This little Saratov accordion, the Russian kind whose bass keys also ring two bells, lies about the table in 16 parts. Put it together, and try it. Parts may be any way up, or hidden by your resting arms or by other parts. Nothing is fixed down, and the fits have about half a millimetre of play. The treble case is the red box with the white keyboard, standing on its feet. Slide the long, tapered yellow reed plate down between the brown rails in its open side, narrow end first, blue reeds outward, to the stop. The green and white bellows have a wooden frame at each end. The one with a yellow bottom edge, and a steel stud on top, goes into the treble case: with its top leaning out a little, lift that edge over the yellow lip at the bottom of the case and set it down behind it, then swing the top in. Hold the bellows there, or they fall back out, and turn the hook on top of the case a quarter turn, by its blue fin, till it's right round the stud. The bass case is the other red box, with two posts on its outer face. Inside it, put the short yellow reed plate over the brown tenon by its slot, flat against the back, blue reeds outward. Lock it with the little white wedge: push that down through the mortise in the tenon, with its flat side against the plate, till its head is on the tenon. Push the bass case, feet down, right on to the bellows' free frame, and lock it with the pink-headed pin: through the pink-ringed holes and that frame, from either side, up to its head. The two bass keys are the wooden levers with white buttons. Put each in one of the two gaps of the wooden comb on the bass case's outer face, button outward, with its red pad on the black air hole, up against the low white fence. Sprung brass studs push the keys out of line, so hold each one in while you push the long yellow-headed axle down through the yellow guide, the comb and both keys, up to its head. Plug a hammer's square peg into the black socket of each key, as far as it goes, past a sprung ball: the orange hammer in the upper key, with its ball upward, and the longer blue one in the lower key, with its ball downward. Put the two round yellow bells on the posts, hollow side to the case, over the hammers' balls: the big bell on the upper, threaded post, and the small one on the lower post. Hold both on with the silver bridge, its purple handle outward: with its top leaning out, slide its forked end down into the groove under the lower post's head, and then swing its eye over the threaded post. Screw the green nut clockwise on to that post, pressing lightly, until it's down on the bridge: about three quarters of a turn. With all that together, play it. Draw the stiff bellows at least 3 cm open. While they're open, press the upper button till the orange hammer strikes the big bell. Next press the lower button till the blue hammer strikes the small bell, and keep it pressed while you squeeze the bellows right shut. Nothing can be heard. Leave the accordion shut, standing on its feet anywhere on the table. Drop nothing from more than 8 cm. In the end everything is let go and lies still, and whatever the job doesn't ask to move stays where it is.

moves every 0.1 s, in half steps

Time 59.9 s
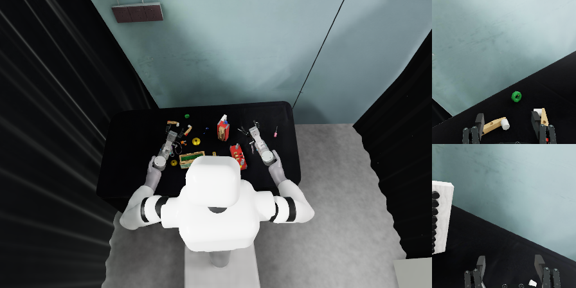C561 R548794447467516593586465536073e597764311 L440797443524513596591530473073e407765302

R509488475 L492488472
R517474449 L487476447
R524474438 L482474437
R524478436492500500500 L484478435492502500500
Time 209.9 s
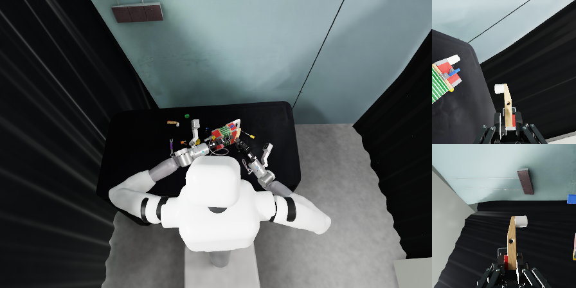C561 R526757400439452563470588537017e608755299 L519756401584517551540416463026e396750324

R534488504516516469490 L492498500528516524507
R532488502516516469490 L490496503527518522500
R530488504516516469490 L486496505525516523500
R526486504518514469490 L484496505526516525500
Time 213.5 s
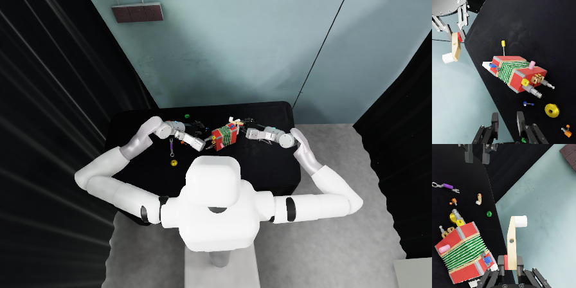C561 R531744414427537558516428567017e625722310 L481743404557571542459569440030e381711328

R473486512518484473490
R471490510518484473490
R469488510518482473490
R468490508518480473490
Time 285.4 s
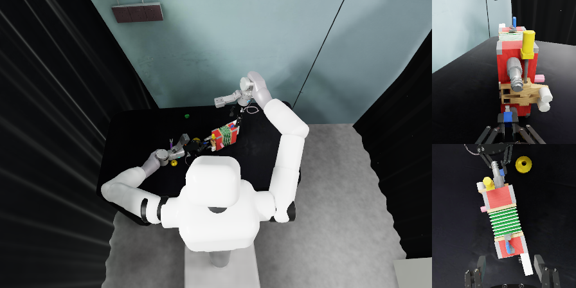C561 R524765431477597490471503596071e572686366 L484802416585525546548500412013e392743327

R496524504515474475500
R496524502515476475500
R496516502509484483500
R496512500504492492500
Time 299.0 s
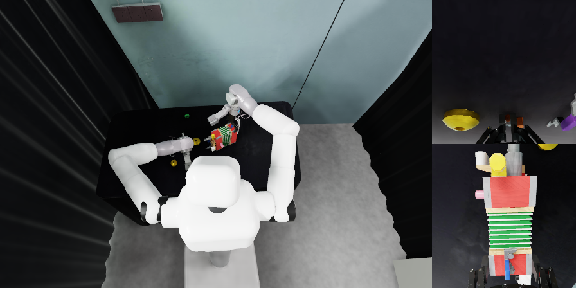C561 R523782432499600500451500587060e564689369 L452818425488587548403500476009e401721352

L500462498496494492492
L500462504493486484492
L498476508491480477492
L496486508488478473492
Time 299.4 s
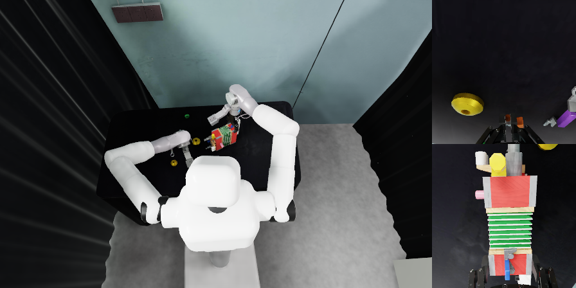C561 R523782432499600500451500587060e564689369 L453813424494591542406509468009e399719351

L492488506488476473492
L494488506488476475492
L494488506488476475492
L494488506488476473492
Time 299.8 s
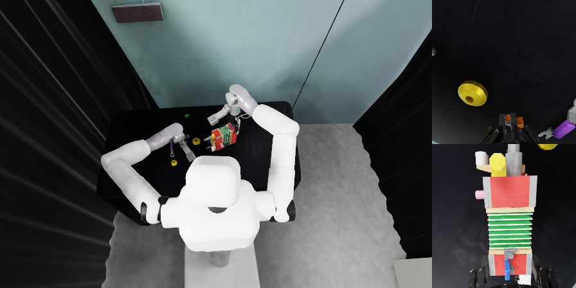C561 R523782432499600500451500587060e564689369 L452812424506594532416522451009e396719348

L492488506486476473492
L490490509486476475492
L493490510488476475492
L492492506488476475492
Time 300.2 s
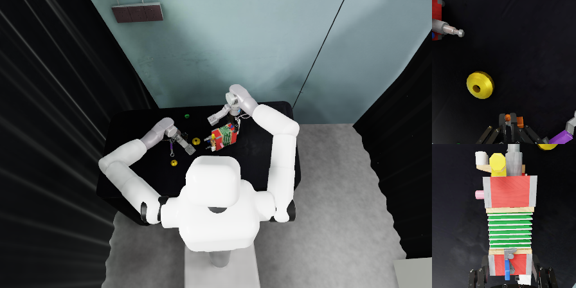C561 R523782432499600500451500587060e564689369 L452810425522595524433532433009e395721346

L492492506488476473492
L490492507486476473492
L490492507486476475492
L490494509488478475492
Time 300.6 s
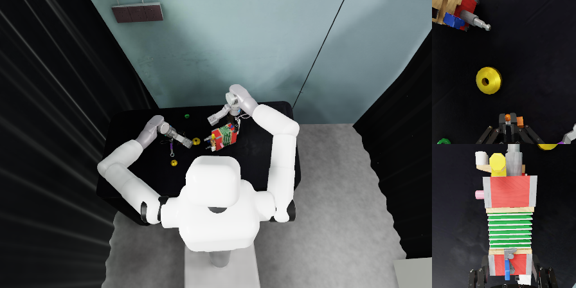C561 R523782432499600500451500587060e564689369 L452809425537591519452536420009e393723344

L490494507486478475492
L488496507486476475492
L490496507488476475492
L490498505486476475492
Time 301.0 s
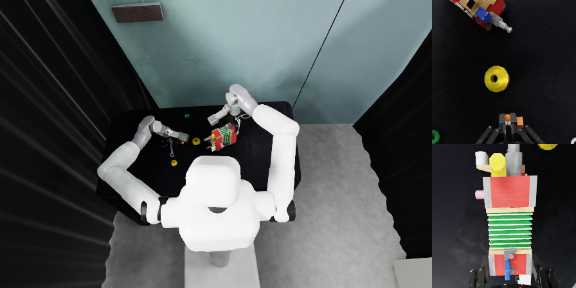C561 R523782432499600500451500587060e564689369 L451808426551584518474535410009e393726342

L492498504486476473492
L492498506486476473492
L490500505486476475492
L492500504486478475492
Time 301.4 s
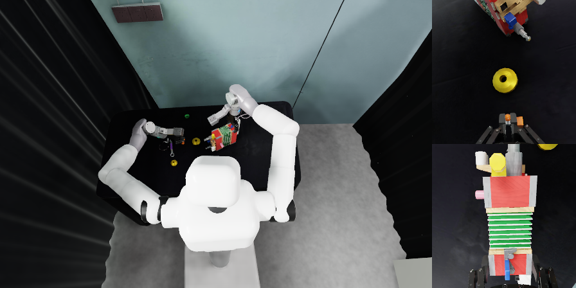C561 R523782432499600500451500587060e564689369 L450808427564575519496528404009e393729340

L492502502486478475492
L494502504486476475492
L496502502486478475492
L496504502486478475492
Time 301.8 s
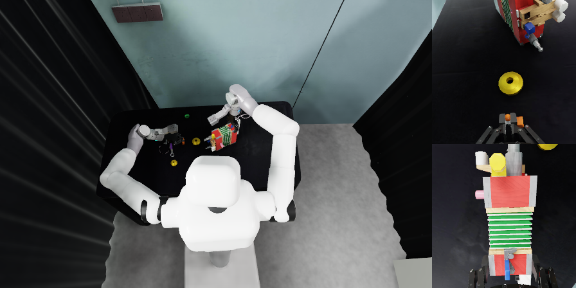C561 R523782432499600500451500587060e564689369 L450808427573565523514518403009e393732338

L496506504486476473492
L498506502486478473492
L498508500486478475492
L500512500491486485492
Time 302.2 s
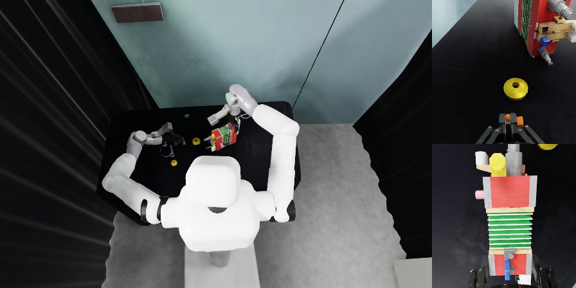C561 R523782432499600500451500587060e564689369 L450809427580552530532504405009e394737336

L500516500496494494492
L500512504
L500510504500498496492
L500510502e510516497
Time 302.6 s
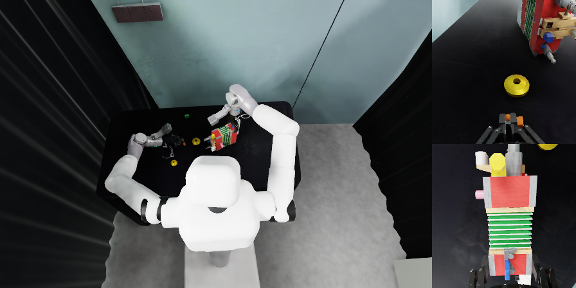C561 R523782432499600500451500587060e564689369 L449812427581551531535501406009e396739336

L502508502
L502508502
L500508500
L498506498
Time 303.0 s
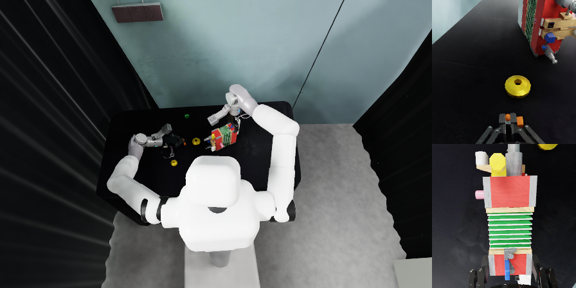C561 R523782432499600500451500587060e564689369 L450813428581549532536501407009e397741336

L498506496
L498506496
L498506496
L498506496
L498506496
L498506496
L498506496498498500514
L498506496498498500514
L498506496498500500511
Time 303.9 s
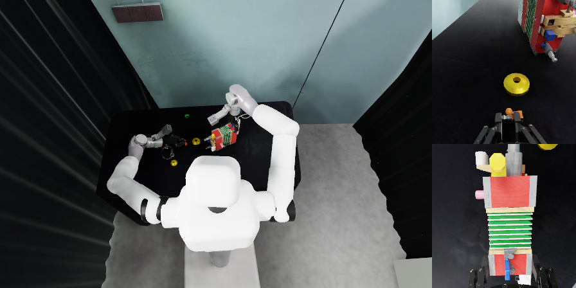C561 R523782432499600500451500587060e564689369 L450814427581550531536500407020e397742336

L498498502
L500496504
L502496504
L502498502
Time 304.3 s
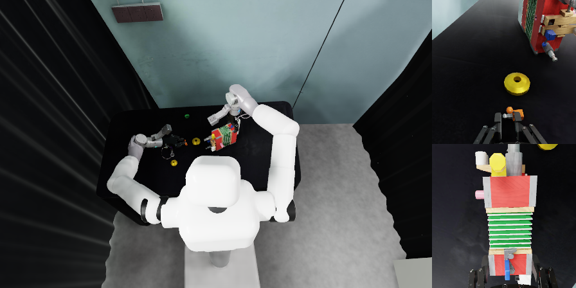C561 R523782432499600500451500587060e564689369 L449814427581550531536500407021e396741335

L480480493502494498500
L457460485504488496500
L457470485504490498500
L479472489506482496508
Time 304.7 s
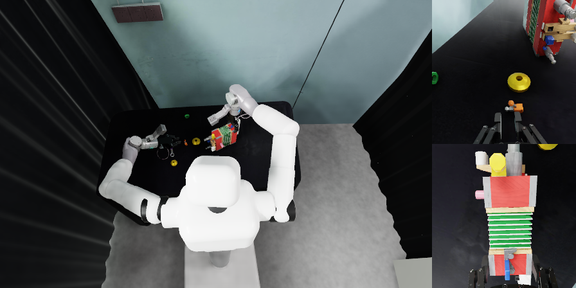C561 R523782432499600500451500587060e564689369 L444808426579547539544502410023e390738329

L496462492510468491508
L499458484508464492505
L503458480506466492500
L507456480506466492500
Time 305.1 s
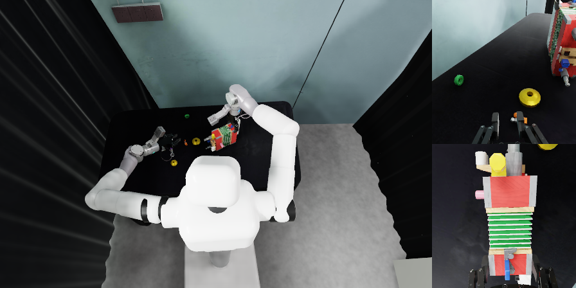C561 R523782432499600500451500587060e564689369 L443799425568539562566504425029e383734316

L507458480504464492500
L513460479502464492500
L513462481502464492500
L515464481500464494500
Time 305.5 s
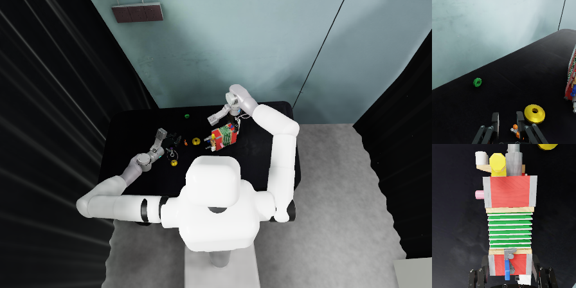C561 R523782432499600500451500587060e564689369 L444790423549534580585502447029e379729308

L515466481498464496500
L519468483498464494500
L519472483498464494500
L521478485496464496500
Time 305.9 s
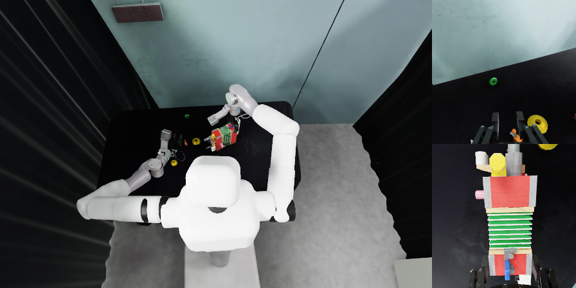C561 R523782432499600500451500587060e564689369 L445785421528534590596499471029e379729306

L523480485496466496500
L523484487496466496500
L521490489494464496500e539568524
L523494491492464496500e552578527
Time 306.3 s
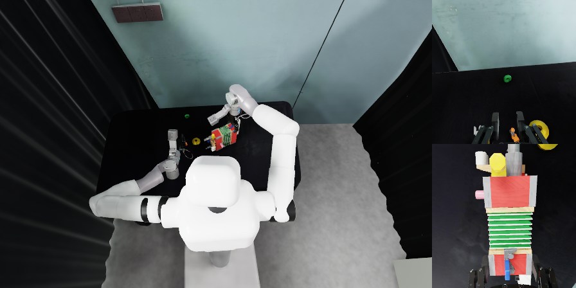C561 R523782432499600500451500587060e564689369 L448782418502537593600498498029e384739310

L521498491492464496500
L521504491492464498500
L520510493492464500500
L522530495492470500500
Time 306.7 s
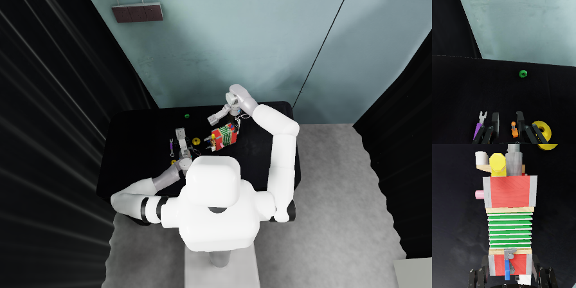C561 R523782432499600500451500587060e564689369 L451782417475542587596500528029e400756317

L522552495494476498500e621604445
L513588483492486494500
L510586491494496498500
L502574496e532522464
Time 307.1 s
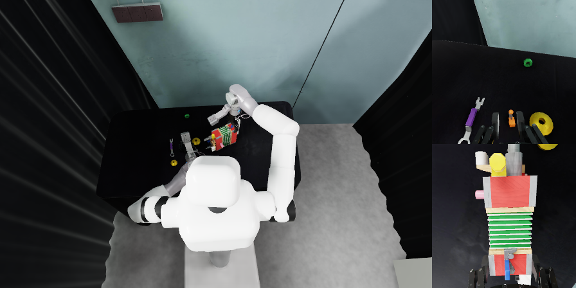C561 R523782432499600500451500587060e564689369 L454795416468544584594500535029e414768310

L504556498e536524462
L498554496
L494542504
L494534506
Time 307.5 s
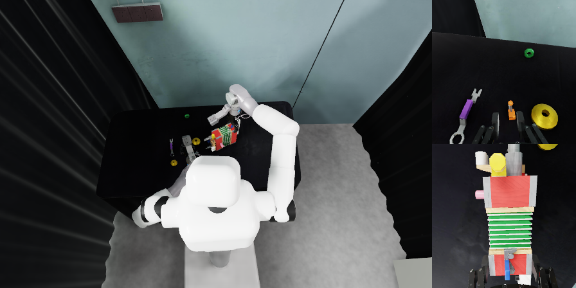C561 R523782432499600500451500587060e564689369 L453804416468545583593500536029e418771305

L498528504e525512478
L500522504e529514474
L498526498
L496520500
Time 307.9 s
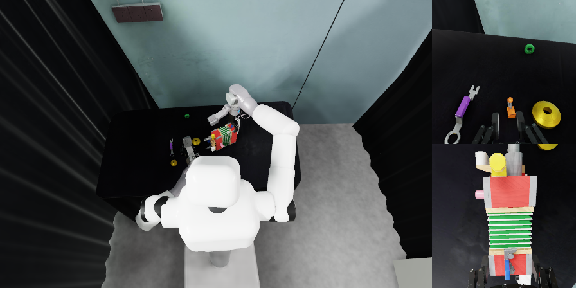C561 R523782432499600500451500587060e564689369 L453808417468545584593500535029e422773303

L496518502
L498518502e517506485
L498514502e519508485
L498514496
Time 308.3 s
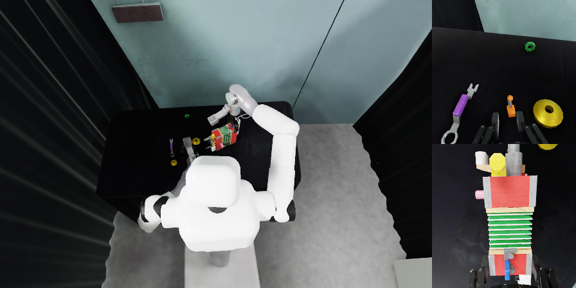C561 R523782432499600500451500587060e564689369 L453810418468545584594500535029e424774301

L498506498
hold
hold
L503514510500492500500
L507522518500488500500
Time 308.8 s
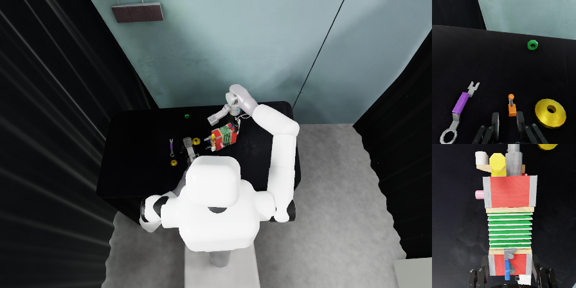C561 R523782432499600500451500587060e564689369 L453813419465545582592500539029e427774302

L509518519500490498500
L503514518e534508506
L497510516e528506500
L492512508498496500500
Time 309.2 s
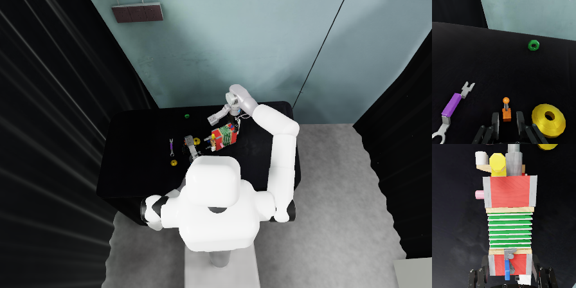C561 R523782432499600500451500587060e564689369 L454815422463545582591499541029e433776304

L492510508
L495508512
L493506514
L495504512
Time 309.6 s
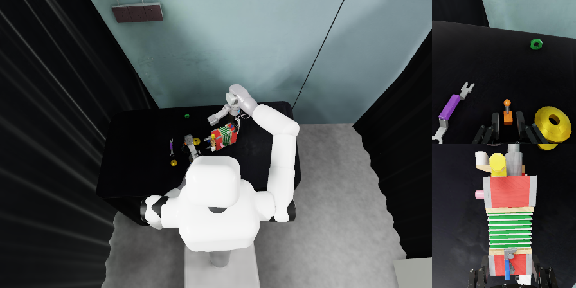C561 R523782432499600500451500587060e564689369 L453817424462545581590500543029e434776306

L496502506500500500486
L500500502500500500487
L500500500500500500491
hold
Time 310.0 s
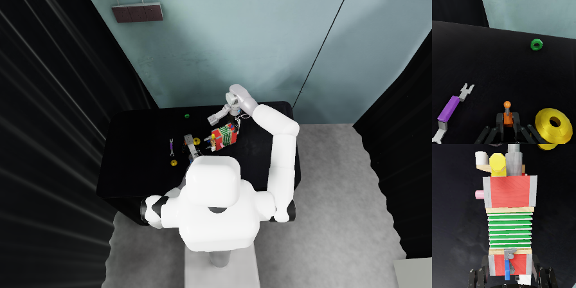C561 R523782432499600500451500587060e564689369 L453817425462545581591500542016e434776306

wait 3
L500502500
L500504500
L500502500500500500485
L500500502500500500485e508502494
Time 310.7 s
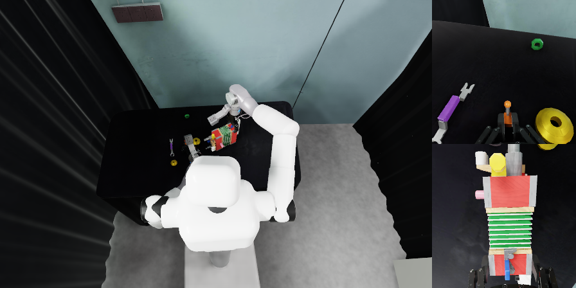C561 R523782432499600500451500587060e564689369 L452817425462545581590500543012e434776306

L500500500500500500489e508502494
L500504498500500498489
L500502498500500500489
hold
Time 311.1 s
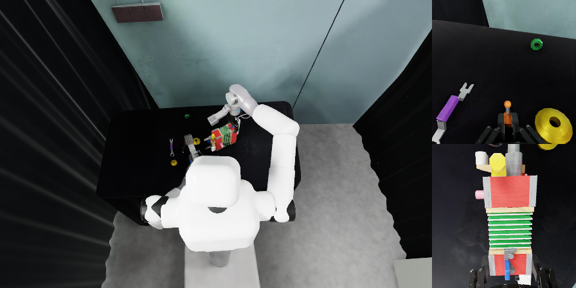C561 R523782432499600500451500587060e564689369 L453817425462545581590500543012e435776306

hold
hold
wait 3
L502474502502508500490
L502450500502516498490
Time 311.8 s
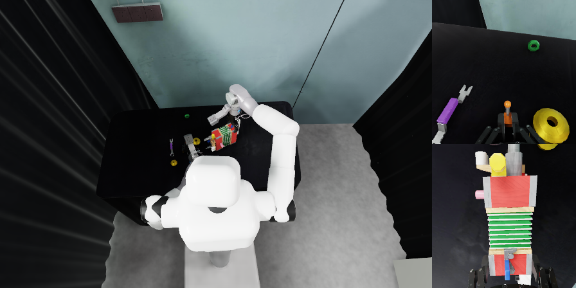C561 R523782432499600500451500587060e564689369 L453814425466545582592500539012e432775304

L502450498504528498490
L504466496506536500490
L503476490506536500490
L509476487506536500490
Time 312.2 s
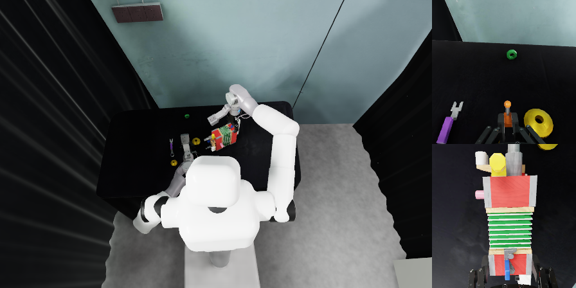C561 R523782432499600500451500587060e564689369 L456807424488542590599497514012e418771300

L513476487506538500490
L513478485506538500490
L515478485506536500490
L517480483506536500490
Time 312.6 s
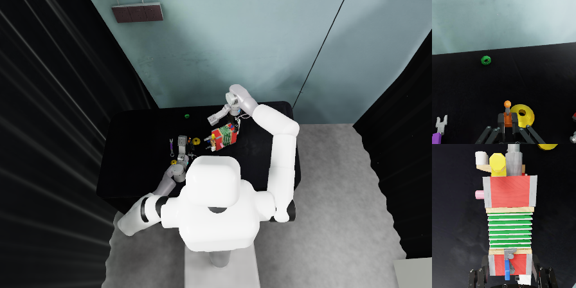C561 R523782432499600500451500587060e564689369 L460804421512539591599495490012e406765297

L521480485506536500490
L521484485506536500490
L523482485508538500490
L523484485506538502490
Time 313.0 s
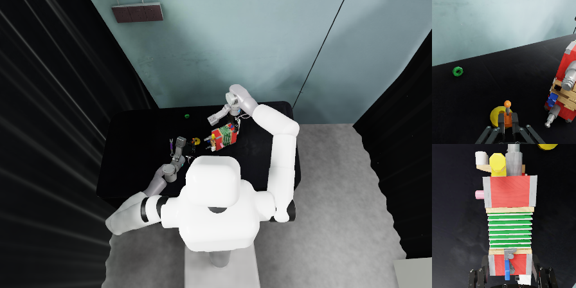C561 R523782432499600500451500587060e564689369 L466800418537534586592495462012e397758296

L523488489506536502490
L523486491506536500490
L524490493506536500490
L524490495506536500490
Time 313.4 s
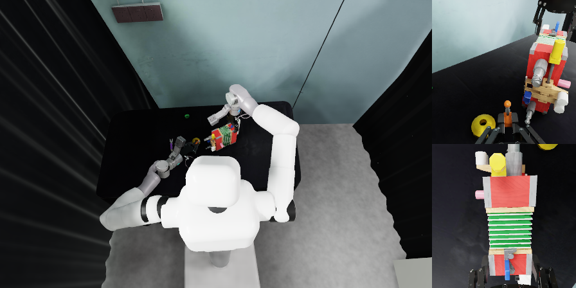C561 R523782432499600500451500587060e564689369 L473797414563530572576496435012e392753301

L524492499506536500490
L522492503508536500490
L522494507508536500490
L523496509506536500490
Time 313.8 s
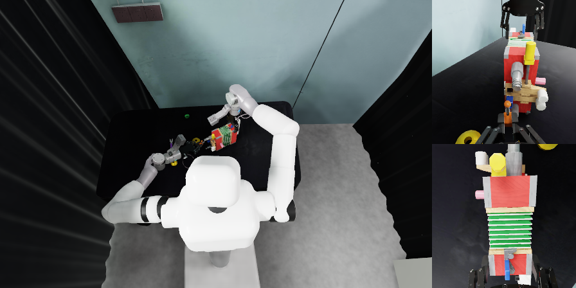C561 R523782432499600500451500587060e564689369 L479796413581527552555499416012e393753308

L519496515504522500490
L515496517504508500490
L519496509
L517498509
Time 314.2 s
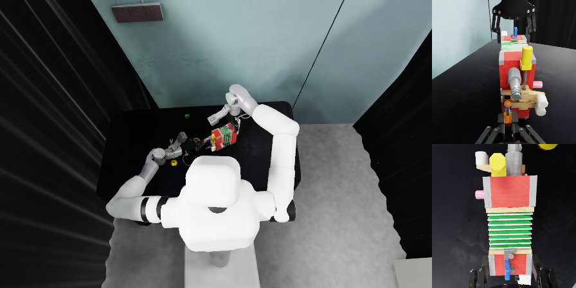C561 R523782432499600500451500587060e564689369 L482796416584526547549500413012e396754313

L515498509500504500490
L512500507
L513498509
L508500504
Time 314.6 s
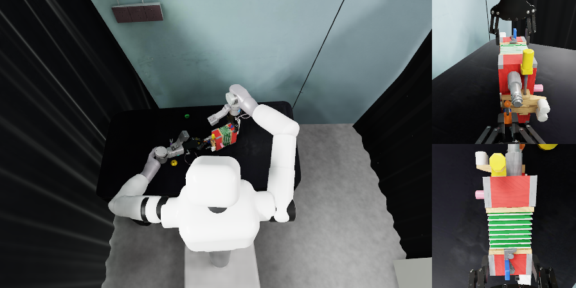C561 R523782432499600500451500587060e564689369 L484796417585526546547500412012e397755315

L502498502
L500500502
hold
L500500500496500508490
L500500500491500517490
